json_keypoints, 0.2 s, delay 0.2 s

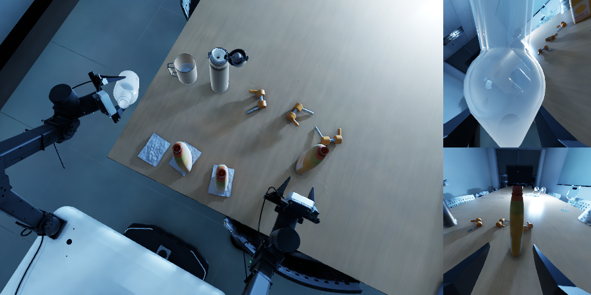R 484 -365 140, 99 2 -13, 2 -100 -2, 72. L 509 260 162, 82 -56 -12, -48 -55 -68, 72. Camera 306 -190 973, 21 11 -97, 46 -89 0
{"right": {"points": [364.7, -367.3, 155.5, 483.0, -319.0, 141.1, 484.4, -411.0, 139.1]}, "left": {"points": [411.3, 327.7, 177.2, 487.0, 234.7, 130.7, 531.5, 285.3, 194.0]}}

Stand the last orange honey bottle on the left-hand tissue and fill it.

{"right": {"points": [369.5, -368.4, 166.3, 489.2, -322.1, 158.1, 489.3, -414.3, 157.9]}, "left": {"points": [412.5, 327.1, 174.6, 497.0, 244.5, 141.4, 522.2, 272.2, 176.1]}}
